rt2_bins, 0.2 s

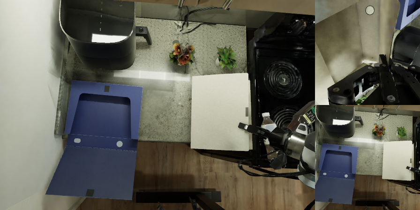R 541 -87 196, 37 68 -63, 10 65 75, 4. Camera 492 315 1050, 15 -8 -99, 0 -100 8

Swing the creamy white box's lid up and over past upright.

0 128 120 131 127 128 128 254
